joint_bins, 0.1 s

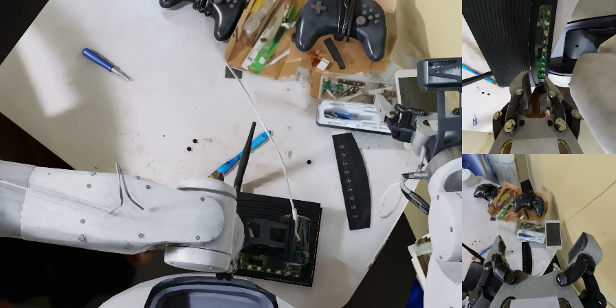R joints -99 -79 93 -127 -77 -4 64, 461 -240 215, 83 12 -55, 14 -99 0, 126. L joints 35 -67 8 -108 34 -2 -68, 222 1 69, -5 -18 -98, -100 -1 5, 26. Camera 164 1 986, 23 2 -97, 10 -99 0

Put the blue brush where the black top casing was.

128 128 128 128 128 128 128 255 125 130 129 128 125 128 130 54
